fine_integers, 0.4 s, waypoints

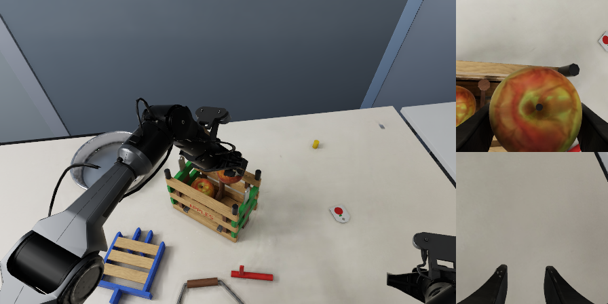R 145 -409 139, 39 -46 -79, -41 -86 30, 28. L 413 -34 206, 22 -50 -84, -56 -77 32, 65. Camera 0 7 746, 65 -7 -76, -10 -99 0
14492,-40929,13935,26008,-4591,6866,2814,41340,-3412,20586,25480,-7154,4978,6525

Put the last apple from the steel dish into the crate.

14473,-40924,13932,26011,-4605,6861,2790,41169,-3475,12365,25845,-7867,3054,5490
